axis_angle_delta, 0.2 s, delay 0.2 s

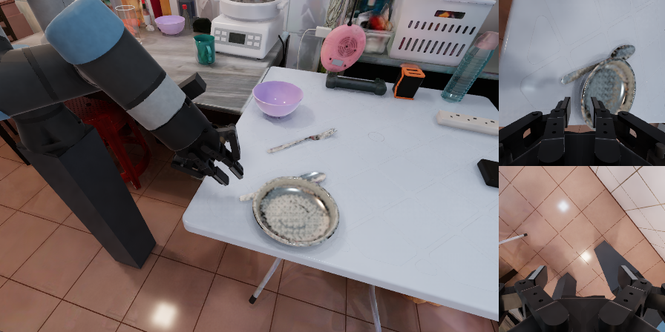R 324 -247 302, 0 -1 -100, -68 -74 1, 85. L 561 155 106, 52 15 -84, 79 27 55, 25. Camera 677 -130 439, -18 67 -72, 96 28 2

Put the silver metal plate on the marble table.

right position: 0.0 0.0 0.0
left position: 1.6 -3.0 -0.3; rotation: 0.10 -0.23 0.97 2.1; gripper: 2.5
